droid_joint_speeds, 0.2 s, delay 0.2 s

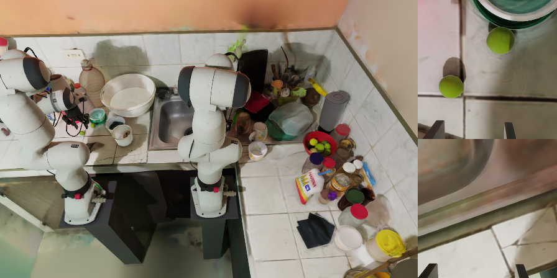R joints -7 -16 -7 -165 -4 139 9, 291 -370 116, -17 3 -98, -33 -94 3, 66. L joints 2 1 12 -154 1 154 12, 399 410 91, -1 0 -100, 2 -100 0, 52. Camera -599 -267 1189, 62 -3 -78, -5 -100 0

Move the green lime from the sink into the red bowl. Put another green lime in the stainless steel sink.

[0.24, 0.05, 0.15, -0.06, 0.19, 0.10, 0.05, 0.25, 0.04, 0.05, -0.01, 0.04, -0.02, 0.01, 0.05, 0.41]
